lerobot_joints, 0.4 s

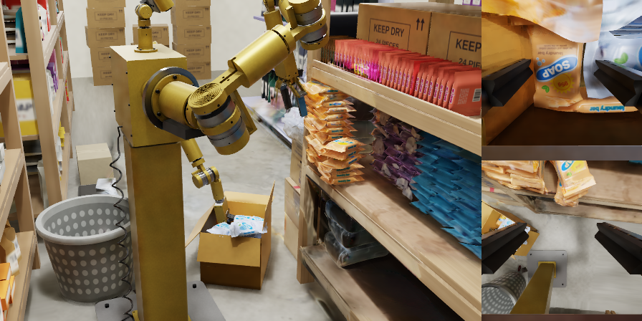R joints 31 83 9 -68 97 110 78, 393 -153 256, 29 0 -96, 0 -100 1, 90. L joints 65 70 0 -38 -29 31 -44, 377 442 -504, 21 9 -97, -52 -83 -19, 83. Camera -385 -1592 687, 35 87 -34, 93 -38 0
{"right_j1.pos": 30.6, "right_j2.pos": 83.3, "right_j3.pos": 8.5, "right_j4.pos": -68.5, "right_j5.pos": 97.5, "right_j6.pos": 109.9, "right_j7.pos": 77.6, "right_grip.pos": 99, "left_j1.pos": 65.0, "left_j2.pos": 70.4, "left_j3.pos": -0.3, "left_j4.pos": -37.9, "left_j5.pos": -29.0, "left_j6.pos": 31.1, "left_j7.pos": -43.8, "left_grip.pos": 92}

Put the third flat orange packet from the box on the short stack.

{"right_j1.pos": 30.6, "right_j2.pos": 83.3, "right_j3.pos": 8.5, "right_j4.pos": -68.5, "right_j5.pos": 97.5, "right_j6.pos": 109.9, "right_j7.pos": 77.6, "right_grip.pos": 100, "left_j1.pos": 65.6, "left_j2.pos": 72.1, "left_j3.pos": 0.9, "left_j4.pos": -36.0, "left_j5.pos": -23.6, "left_j6.pos": 32.3, "left_j7.pos": -49.4, "left_grip.pos": 93}
